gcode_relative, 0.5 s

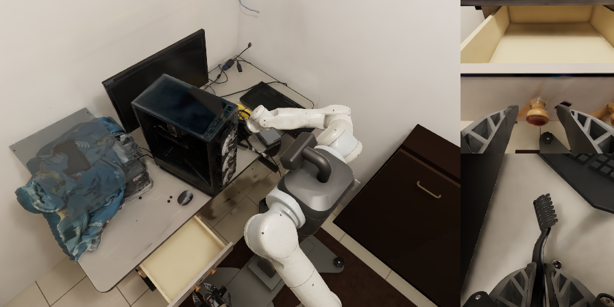R 454 -192 59, 51 25 -82, 28 -95 -11, 11. L 128 411 -61, 84 -7 -54, -8 -100 0, 42. Camera -70 463 1194, 35 -43 -83, -77 -64 1

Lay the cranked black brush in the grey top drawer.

T1 G91 G1 X-69.4 Y-9.5 Z43.4 A0.0 B0.2 C16.4 S0.0
T2 G91 G1 X0.0 Y0.0 Z0.0 A0.0 B0.0 C0.0 S41.8
